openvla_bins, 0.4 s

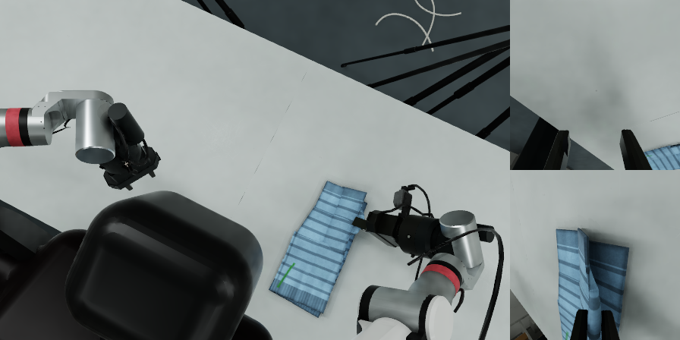R 264 135 1074, -50 -21 84, 72 43 54, 11. L -267 17 1002, 1 21 98, 84 -53 11, 44. Camera 1131, 0 -21 -98

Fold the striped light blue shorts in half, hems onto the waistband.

128 128 128 128 128 128 0 128 128 128 128 128 128 223
